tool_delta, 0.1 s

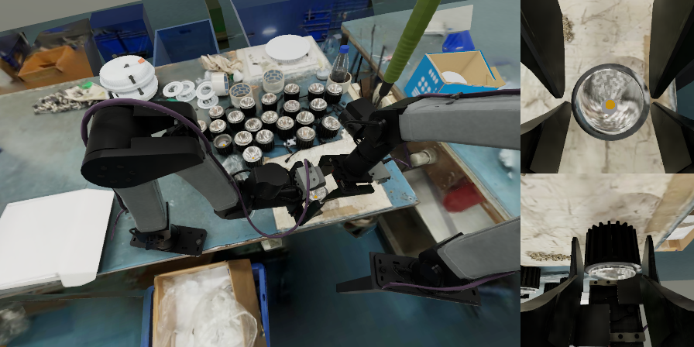R 122 506 248, -35 93 -10, 22 -2 -97, 63. L 104 548 239, 90 37 23, 24 0 -97, 82. Camera 571, -7 86 51, 100 8 0

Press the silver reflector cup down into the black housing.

R507504449501500496523 L516500487500503500501
